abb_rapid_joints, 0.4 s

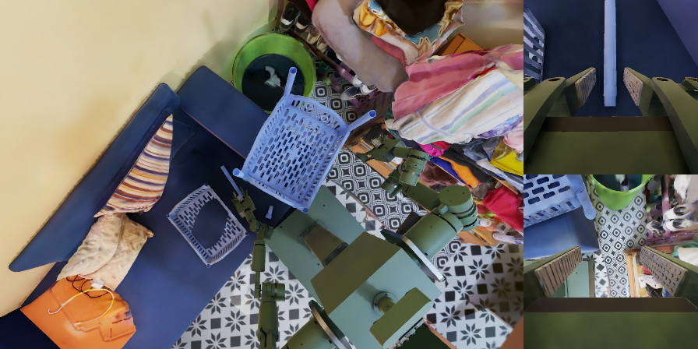R joints 122 -85 72 133 16 -146 -152, 312 -441 402, 27 -1 -96, 1 -100 2, 85. L joints -104 -105 133 -36 40 33 -66, 566 173 34, 56 -8 -82, -14 -99 0, 45. Camera 502 40 1640, 3 -3 -100, -66 -75 0
T_ROB_R: MoveAbsJ [121.6,-84.5,72.5,132.9,16.3,-145.8,-151.7], vmax, fine, tool0;
T_ROB_R: g_MoveTo 85.2;
T_ROB_L: MoveAbsJ [-103.9,-104.7,132.6,-35.8,40.4,33.0,-66.3], vmax, fine, tool0;
T_ROB_L: g_MoveTo 45.3;

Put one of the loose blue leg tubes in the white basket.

T_ROB_L: MoveAbsJ [-106.2,-106.4,132.2,-27.4,47.1,29.2,-74.1], vmax, fine, tool0;
T_ROB_L: g_MoveTo 0.0;
